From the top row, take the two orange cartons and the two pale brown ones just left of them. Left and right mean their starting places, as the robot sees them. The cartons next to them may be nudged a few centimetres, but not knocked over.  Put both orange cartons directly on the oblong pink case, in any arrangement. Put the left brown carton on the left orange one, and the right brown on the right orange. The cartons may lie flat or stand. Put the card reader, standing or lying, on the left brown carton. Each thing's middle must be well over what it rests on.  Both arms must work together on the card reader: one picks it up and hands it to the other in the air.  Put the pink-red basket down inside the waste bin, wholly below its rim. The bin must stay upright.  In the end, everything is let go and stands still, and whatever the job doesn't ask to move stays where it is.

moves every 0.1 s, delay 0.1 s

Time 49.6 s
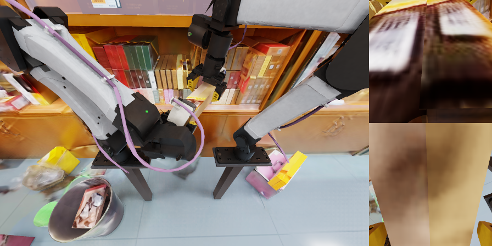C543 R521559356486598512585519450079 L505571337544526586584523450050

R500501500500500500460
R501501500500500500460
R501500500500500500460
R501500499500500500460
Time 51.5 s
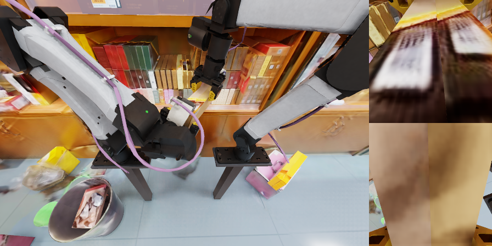C543 R521560355486598512585518450049 L505570337543524587585522452079

R522498524499505500490 L492498484
R528500523497508499490 L489497484
R522500516497506500490 L485498491
R524502506496506500490 L482498502500497502500
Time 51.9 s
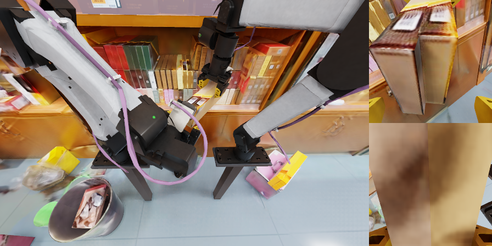C543 R530561363490599513579516441049 L506570331544526586585520450079

R529504499494507499490 L481498509499496501500
R535507495493509499490 L481499512498496501500
R539509491492509498490 L478499515496495500500
R540511487491509498490 L474500519495493499500
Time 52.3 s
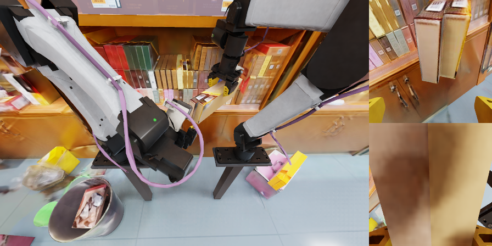C543 R540561366494599512571513430050 L503569332543527586587516452079

R541511485491508498490 L470504523495492500500
R541510486492507499490 L469505524494490500500
R541509487493505499490 L468505525493489500500
R538509488493504499490 L470504523492489500500
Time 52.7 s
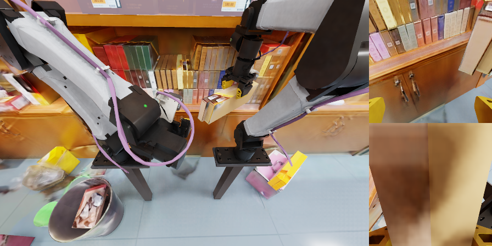C543 R555564366498600507559507420049 L497568337537531588591505460079

R537509488493502500490 L470504522492489500500
R538511488493501500490 L471505520492489500500
R538513489493501500490 L472506519493489500500
R538515490492500500490 L473506517493489501500
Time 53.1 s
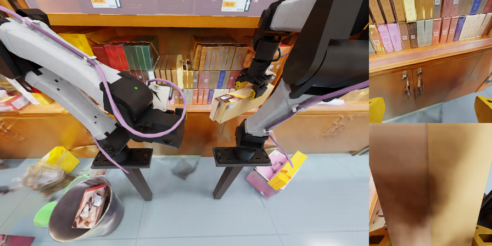C543 R569565365500600505550505414049 L490567344528537589596492473079

R539516491494499501490 L474505516492489500500
R541516494495498501490 L475505515492489500500
R542516495497497501490 L477503514491489499500
R541517496497496501490 L478502512491489498500
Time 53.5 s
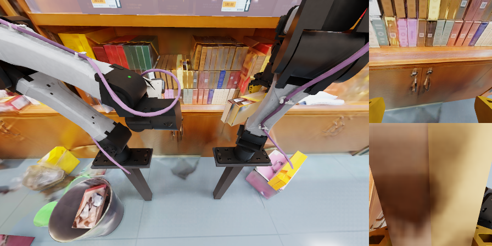C543 R583568363500600501544501410049 L484567349518542589598483488079

R542516497499496500490 L480501511491490498500
R528511499499495500490 L486500506494494499500
R529511500500495500490 L488498506494494498500
R533512500500495500490 L488497507493494498500
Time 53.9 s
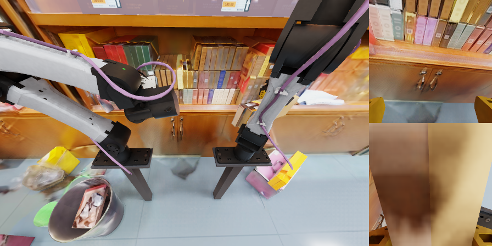C543 R595572361499600499543499410050 L479567353510548587597477502079

R541514499500497501490 L484495510492491496500
R545515499501496500490 L485494509491491494500
R546514500502495499490 L487494508491491493500
R546515499503494499490 L488495507491491493500
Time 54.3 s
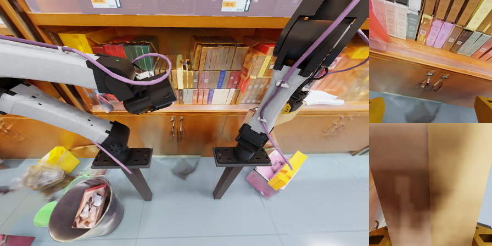C543 R606578359498600497542498409050 L474566356501553585594471516079

R545517497502494499490 L488495507491491493500
R544518496502493499490 L488495507491492492500
R543519495502493499490 L488495507491492491500
R542520494502493499490 L489495506492492491500
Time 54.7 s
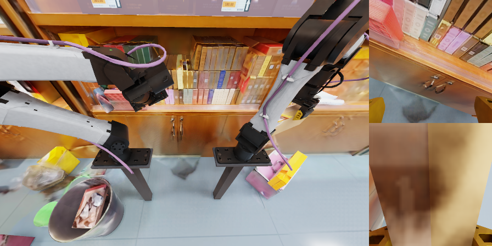C543 R619584357497600498544499410050 L469565360494560580588466533079

R542522492502493499490 L491495506492493491500
R541523491502493499490 L492494506492493490500
R540525491501493499490 L491494506493493489500
R540525490502492499490 L492494507493493489500
